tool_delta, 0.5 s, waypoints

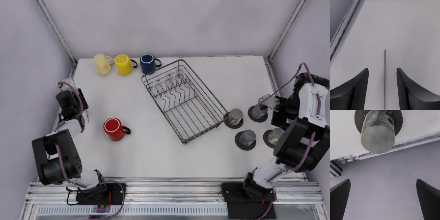R 483 806 402, 0 100 -1, 34 1 94, 86. L -435 838 551, -30 41 86, 94 1 33, 34. Camera 954, -3 86 51, 100 3 0

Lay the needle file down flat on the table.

R501491489500500500501 L500500500500500499499
